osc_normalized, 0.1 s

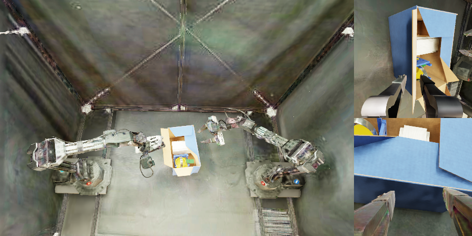R 179 -112 183, -14 79 -59, 95 28 14, 46. L 112 90 213, 10 -55 -83, 11 -82 56, 21. Camera -234 23 1239, 44 -1 -90, 2 -100 1

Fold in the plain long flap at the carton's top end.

[-0.037, -0.015, -0.059, -0.028, 0.042, -0.045, -0.78, -0.003, 0.053, 0.004, 0.000, 0.000, 0.000, 0.16]
